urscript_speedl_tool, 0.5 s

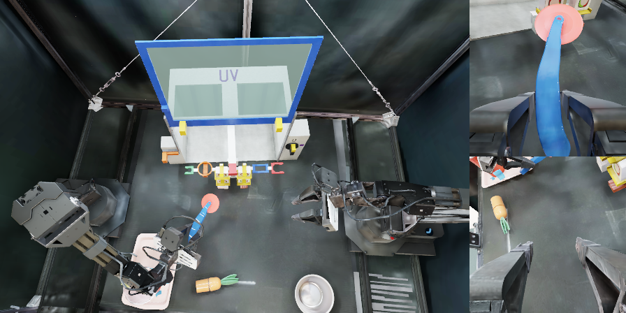R 174 780 171, -82 57 -5, 18 34 92, 41. L -119 912 141, 47 47 75, 87 -13 -47, 25. Camera 1000, 1 92 39, 100 -1 0

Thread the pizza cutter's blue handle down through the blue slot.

speedl(in_tool([0.017, -0.017, 0.040, 0.05, 0.28, 0.37]), a=5) # right
rq_move(93) # right
speedl(in_tool([0.010, 0.115, 0.013, -0.10, 0.44, -0.11]), a=5) # left
rq_move(255) # left
